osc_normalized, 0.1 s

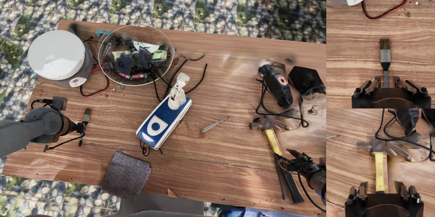R 348 -450 45, 59 18 -79, 29 -96 0, 58. L 376 360 25, 25 -1 -97, -1 -100 1, 24. Camera 128 -4 927, 38 4 -93, 9 -100 0

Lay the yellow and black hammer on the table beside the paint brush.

[0.002, -0.002, -0.036, 0.000, 0.000, 0.000, -0.32, -0.006, -0.054, 0.085, -0.011, -0.011, -0.073, 0.35]
